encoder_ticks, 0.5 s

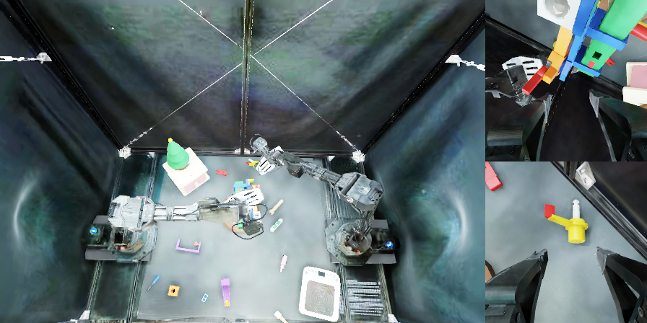R joints -41 16 12 -2 32 4, 335 -84 104, 34 36 -87, 73 -69 0, 51. L joints 0 17 -22 33 84 64, 124 -7 289, 55 -18 -82, -30 87 -40, 39. Camera -217 19 1256, 44 -1 -90, 1 -100 2
1579,2227,2184,2031,2410,2091,51,2046,2239,1793,2428,3005,2778,39

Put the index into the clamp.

1566,2258,2201,2038,2369,2089,44,2046,2239,1793,2428,3005,2778,40
